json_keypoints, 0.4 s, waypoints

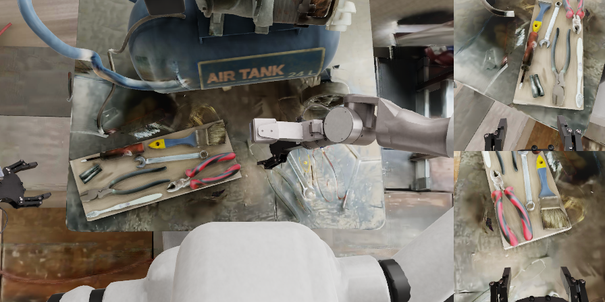R 287 -85 101, 5 58 -82, 100 -9 0, 69. L 256 423 124, 26 -66 -71, -93 -37 1, 70. Camera 104 15 1100, 18 -2 -98, -10 -99 0
{"right": {"points": [280.2, -154.4, 198.6, 242.5, -81.4, 100.5, 331.1, -89.2, 100.9]}, "left": {"points": [224.3, 502.2, 208.6, 214.1, 406.7, 123.9, 297.2, 440.2, 123.3]}}

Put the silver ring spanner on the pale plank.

{"done": true}
